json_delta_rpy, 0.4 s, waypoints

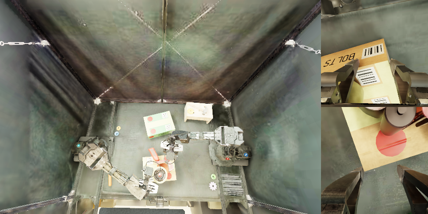R -28 -63 82, -39 7 -92, 17 99 0, 52. L -219 90 89, 21 -4 -98, 20 98 0, 55. Camera -175 8 1137, 44 0 -90, 2 -100 1

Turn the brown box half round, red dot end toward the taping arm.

{"right": {"position": {"x": 8.7, "y": 14.5, "z": -2.7}, "rotation": {"roll": -0.2, "pitch": 1.0, "yaw": 3.9}, "grip": 0.94}, "left": {"position": {"x": -1.5, "y": -15.0, "z": -8.4}, "rotation": {"roll": 0.0, "pitch": -1.5, "yaw": 5.3}, "grip": 0.99}}
